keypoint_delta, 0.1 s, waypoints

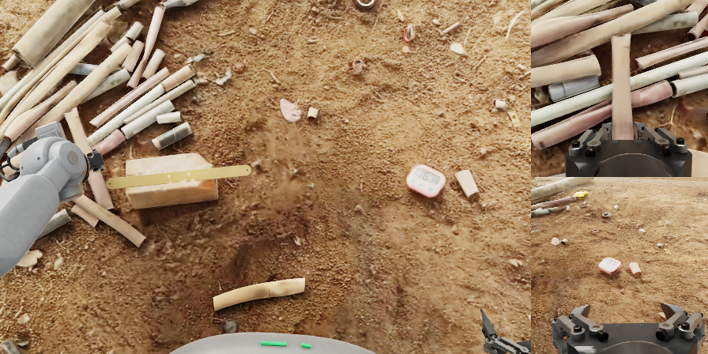R 404 1024 121, -10 61 79, 99 -1 13, 97. L -365 1204 431, -8 94 33, 93 -5 37, 28. Camera 1239, 0 95 32, 100 0 0

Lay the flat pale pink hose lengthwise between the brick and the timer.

L492438513474501491526498512
